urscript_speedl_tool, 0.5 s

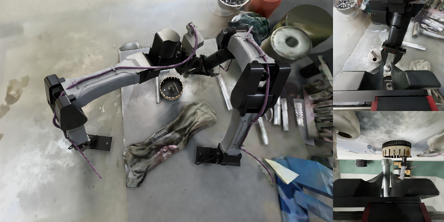R 88 541 316, -72 68 -12, 18 2 -98, 22. L 89 480 319, 80 44 41, 46 -1 -89, 20. Camera 654, -4 98 21, 100 4 0

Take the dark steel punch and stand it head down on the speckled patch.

speedl(in_tool([-0.003, 0.002, 0.003, 0.00, 0.01, 0.00]), a=5) # right
rq_move(255) # right
speedl(in_tool([0.002, 0.001, 0.000, 0.00, 0.01, 0.00]), a=5) # left
rq_move(255) # left
